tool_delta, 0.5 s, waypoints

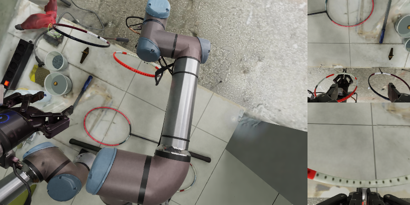R -74 803 181, -20 93 -32, -89 -3 46, 8. L -288 438 -11, 21 89 41, -90 1 44, 87. Camera 854, -5 100 -3, 100 5 0

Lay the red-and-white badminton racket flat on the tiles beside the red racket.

R564488388497488493492
